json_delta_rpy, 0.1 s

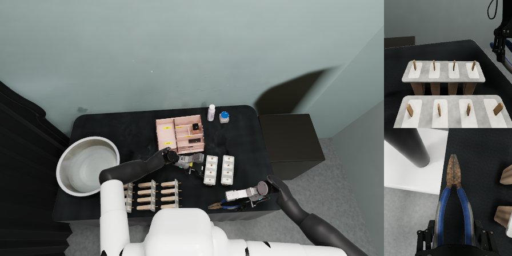R 220 -243 102, -7 42 -91, 99 16 -1, 65. L 397 -118 60, -14 -83 -54, -99 16 0, 62. Camera 54 -21 1227, 47 -1 -88, -2 -100 0

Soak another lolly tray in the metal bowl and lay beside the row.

{"right": {"grip": 0.75}, "left": {"position": {"x": 0.7, "y": 0.4, "z": 1.9}, "grip": 0.29}}
